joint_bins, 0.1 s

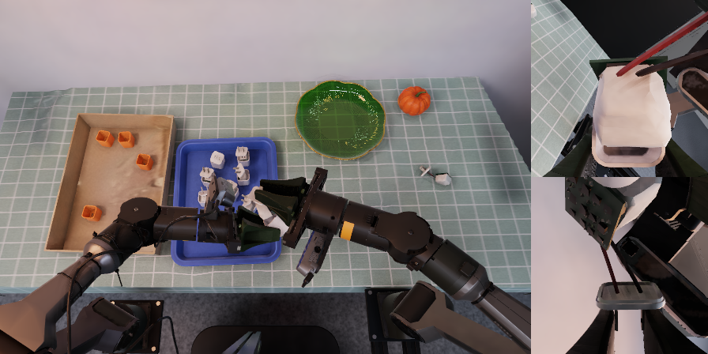R joints 42 56 -43 -93 -22 -74, 184 -9 351, 42 89 -18, -85 45 28, 14. L joints -30 75 -35 82 -62 -109, 143 -17 262, -6 -97 -22, -63 -13 76, 31. Camera -3 -2 900, 36 -1 -93, -4 -100 0

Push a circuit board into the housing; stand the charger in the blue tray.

128 128 128 128 128 128 0 128 128 128 128 128 128 0
